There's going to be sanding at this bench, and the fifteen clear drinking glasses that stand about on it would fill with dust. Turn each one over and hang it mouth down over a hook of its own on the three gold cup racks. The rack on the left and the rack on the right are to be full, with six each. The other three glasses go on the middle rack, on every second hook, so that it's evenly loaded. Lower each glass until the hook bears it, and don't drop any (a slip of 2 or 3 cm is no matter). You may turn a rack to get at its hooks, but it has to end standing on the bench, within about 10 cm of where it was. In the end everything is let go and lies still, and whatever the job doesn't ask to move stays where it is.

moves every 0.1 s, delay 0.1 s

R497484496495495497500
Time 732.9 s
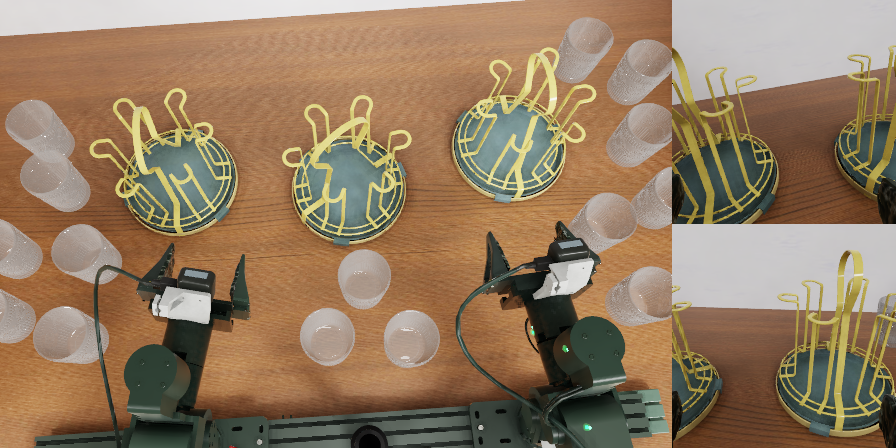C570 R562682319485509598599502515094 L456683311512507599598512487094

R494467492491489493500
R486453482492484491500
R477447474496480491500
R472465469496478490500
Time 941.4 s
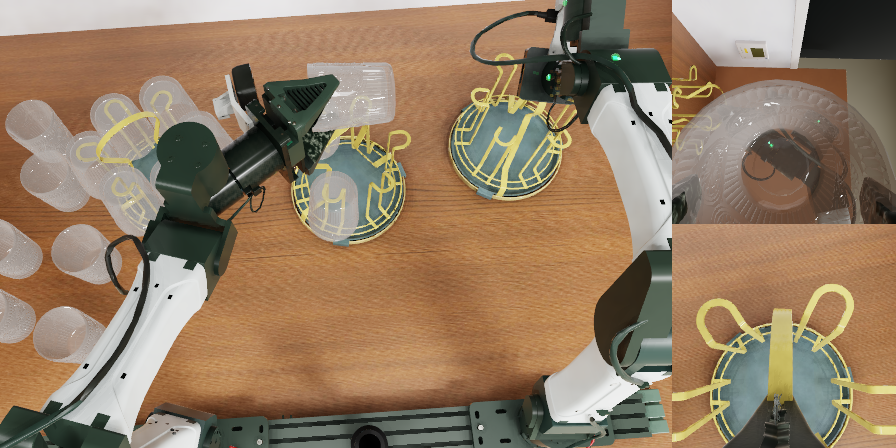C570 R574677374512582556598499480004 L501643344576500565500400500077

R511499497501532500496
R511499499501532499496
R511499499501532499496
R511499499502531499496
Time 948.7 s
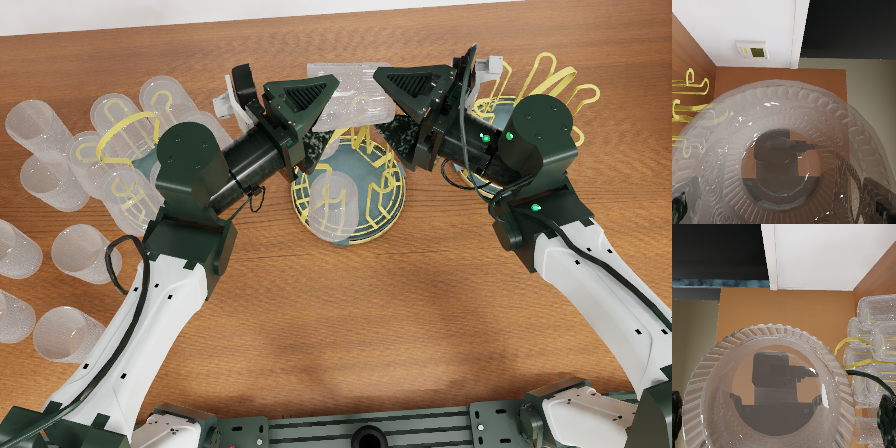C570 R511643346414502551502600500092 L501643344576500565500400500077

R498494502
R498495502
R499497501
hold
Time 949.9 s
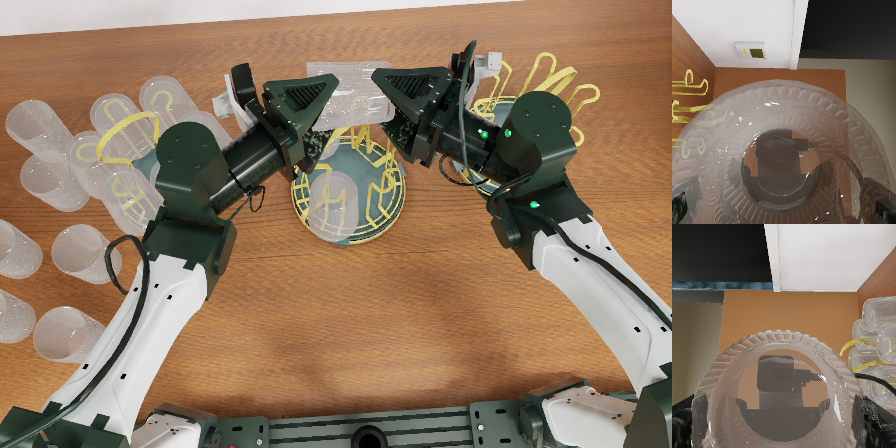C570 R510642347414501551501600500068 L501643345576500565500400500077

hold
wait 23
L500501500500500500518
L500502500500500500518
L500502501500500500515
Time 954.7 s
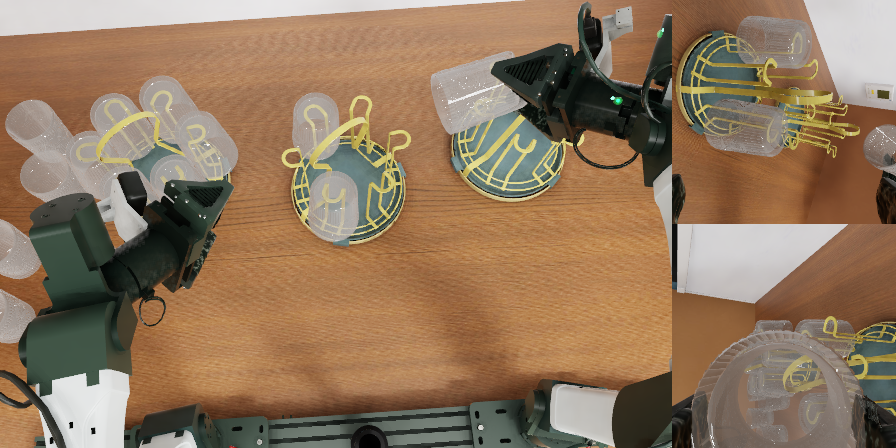C570 R551645353426541553552585506068 L463662316547553570541416536093

R529492512511495484490 L468508484497494520500
R523491511510496487490 L474506487498495516500
R526492513511496485490 L472506487498495518500
R529493511509497484490 L469510483495494520500
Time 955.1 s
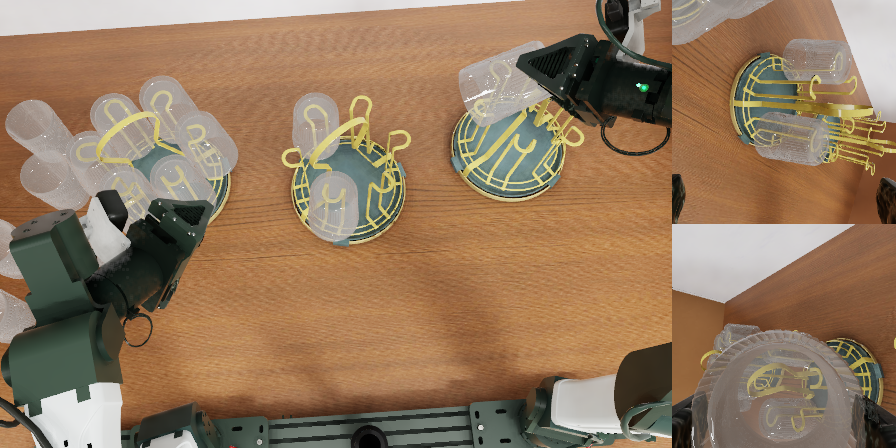C570 R558645355431549553563577510068 L457665311537562569549424542093

R524493511508497488490 L474508486496495516500
R527495512508497487490 L471507486496494518500
R529496511507497485490 L468510481494493520500
R524494510507497488490 L473508485495494516500
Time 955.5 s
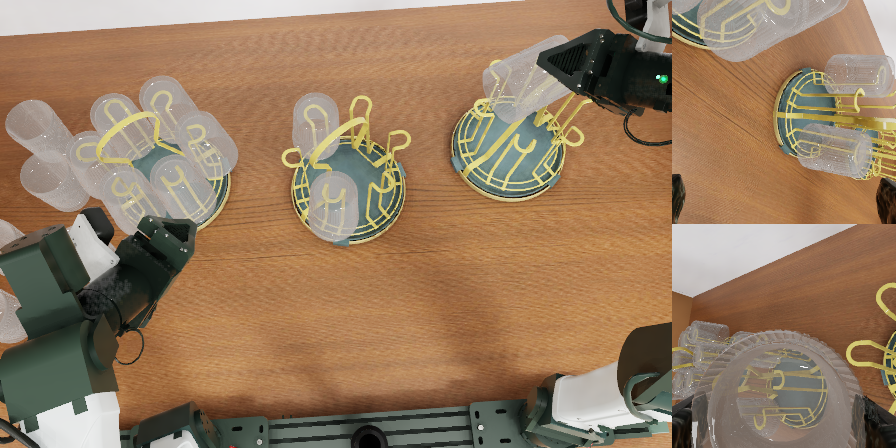C570 R567645357440558555575564515068 L448670304520572566558437551093

R527495511507498487490 L471510484494494517500
R530496511506498486490 L468516480491493518500
R525497510505498489490 L473514482492495515500
R528499511505498487490 L471518480491494516500
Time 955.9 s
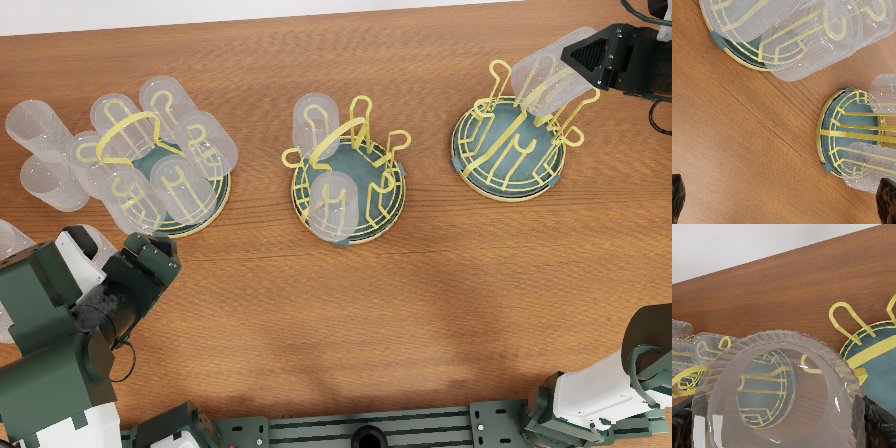C570 R574645359448563558584552518068 L441671300506577564563448557093

R531499511505498486490 L468524476488493516500
R527498510505498489490 L473523477489494513500
R530500510505498488490 L471523476489494514500
R532502510504498487490 L469524474488494516500
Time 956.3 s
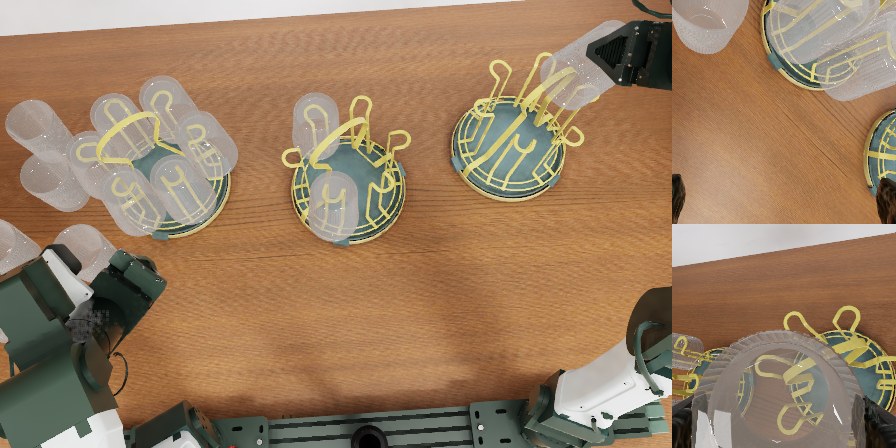C570 R583646362458568560590538521068 L433676295490581558565461565093

R529501510504498488490 L472523475489495514500
R531506510504499488490 L470522475489495515500
R531509510504498488490 L468523476489495515500
R532510511504499488490 L468524475489495514500
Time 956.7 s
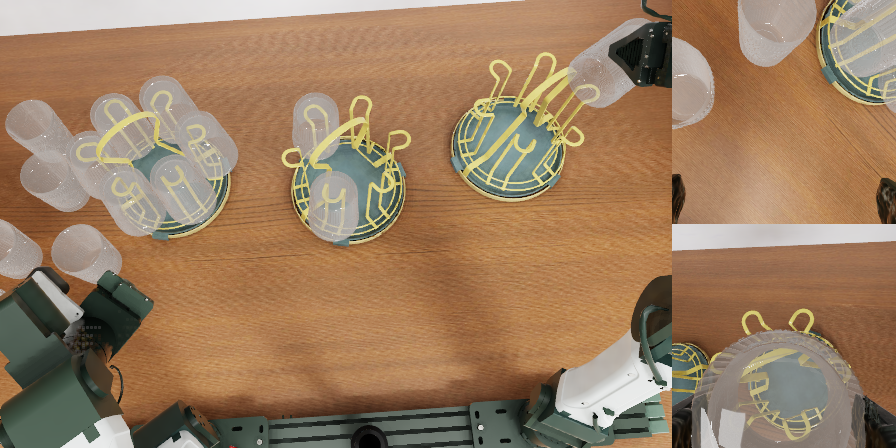C570 R593648365469571563595521523068 L423682287473583549564478573093

R523510508502499493490 L478518481491497510500
R515515507501499495490 L483517484492499508500
R509519506501498497490 L484517488493499507500
R506523503499499498490 L484519487493498505500
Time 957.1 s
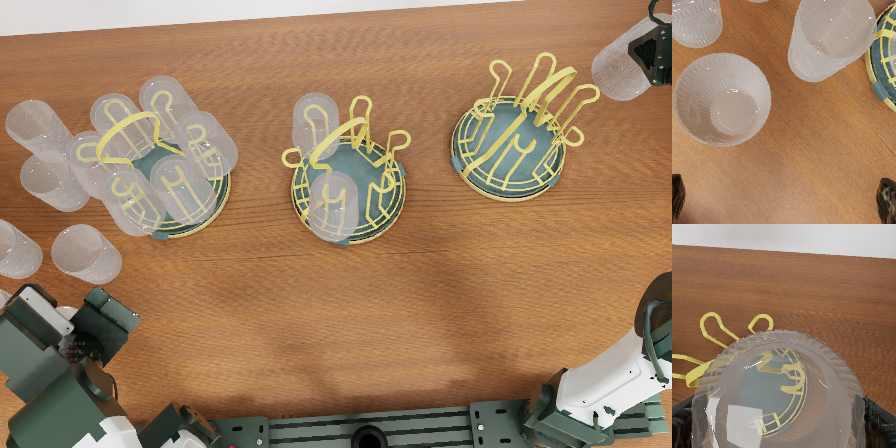C570 R599650367476572565597511524068 L417686284463582544563487576093

R504518500 L487517488493498504500
R503511499500499499490 L489515489494499503500
R501505500 L491514491494499503500
R501504499502499500490 L492513492495499502500
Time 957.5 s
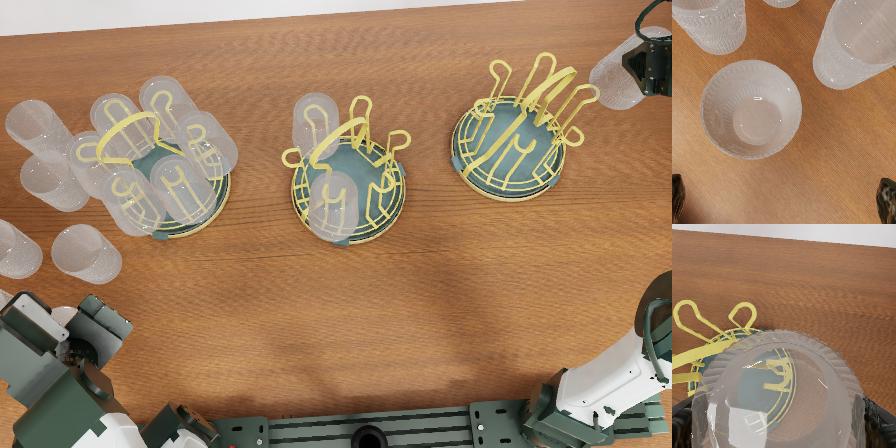C570 R601658369478574564597508524068 L412689281458581540562494578093

R500502499 L493513492495499502500
R499502497502499500490 L493513491495498502500
R499498497 L493513491495498501500
R499494497 L495511492496499501500
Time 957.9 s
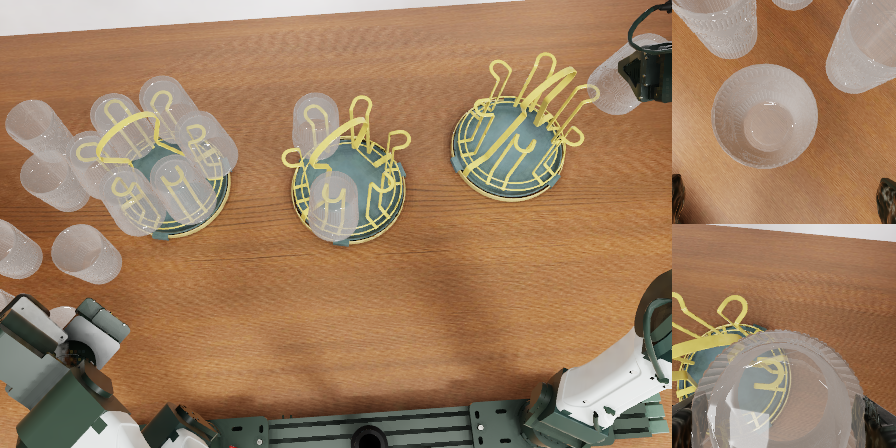C570 R602662369479575563597507524068 L410691280455581539562496579093

R498490497503499501490 L497509493496499500500
R497489496503499501490 L499508495496500499500
R497489496503499501490 L499507495497499499500
R497489496503499501490 L500506495
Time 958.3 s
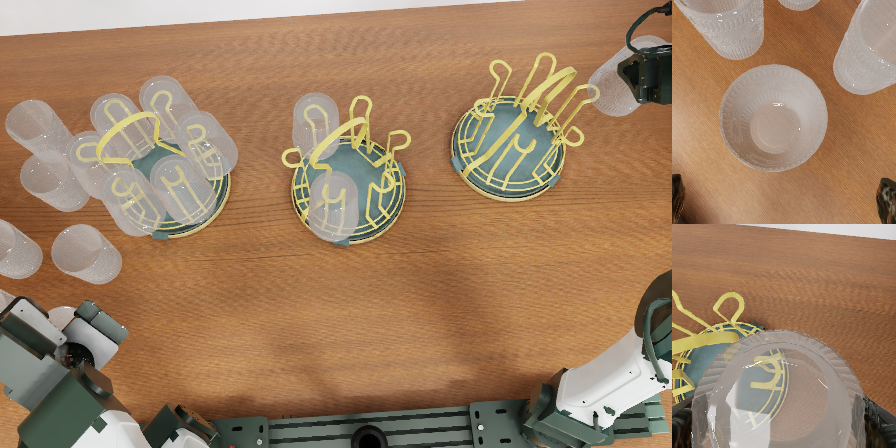C570 R602663369480575563597506524068 L409692280454580538562498579093

R497490497503499501490 L500506495
R497491498503499502490 L500506496
R498494499 L500504497
R499498499 L500502498
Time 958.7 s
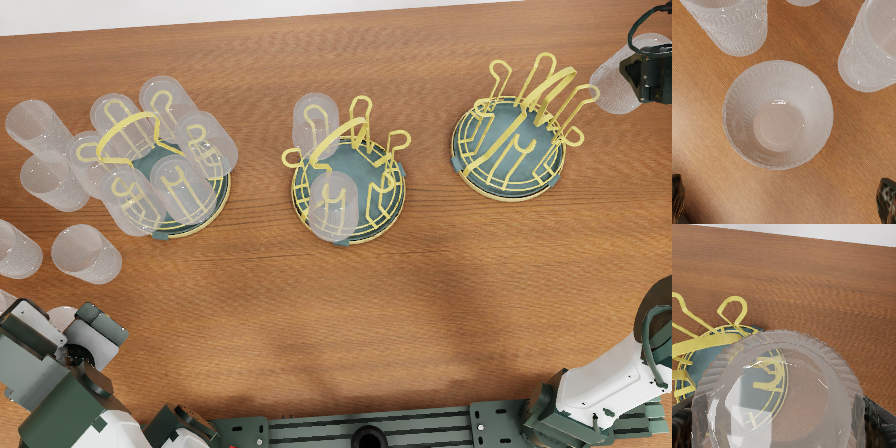C570 R601660369480573565597505525068 L409693279454581537561499579093

hold
hold
hold
hold
